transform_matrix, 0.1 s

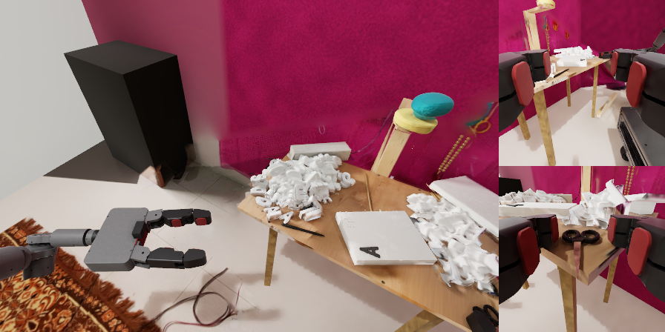R 339 -643 21, 99 12 -9, 13 -99 0, 89. L 512 123 129, 1 -100 -1, -100 -1 -4, 106. Base. Camera 133 -2 718, 76 -1 -65, -1 -100 0
right matrix: 0.085 0.125 0.988 0.339 0.012 -0.992 0.125 -0.643 0.996 0.001 -0.086 0.021; gripper: 0.089
left matrix: -0.042 -0.999 0.010 0.512 -0.013 -0.009 -1.000 0.123 0.999 -0.042 -0.013 0.129; gripper: 0.106
base: 0.000 0.000 0.000

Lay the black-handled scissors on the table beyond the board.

right matrix: 0.082 0.125 0.989 0.341 0.008 -0.992 0.125 -0.643 0.997 -0.003 -0.083 0.021; gripper: 0.073
left matrix: -0.041 -0.999 0.011 0.512 -0.013 -0.010 -1.000 0.123 0.999 -0.041 -0.012 0.129
